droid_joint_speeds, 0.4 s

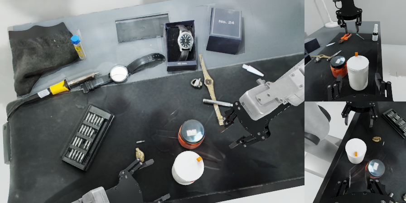R joints 47 74 -55 -115 34 9 78, 261 -145 166, -27 65 -71, 92 39 0, 30. L joints 1 73 57 -126 -32 -19 -15, 205 22 116, 25 -95 -19, -97 -25 0, 70. Camera 137 41 817, 32 -6 -94, -19 -98 0

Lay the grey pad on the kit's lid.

done
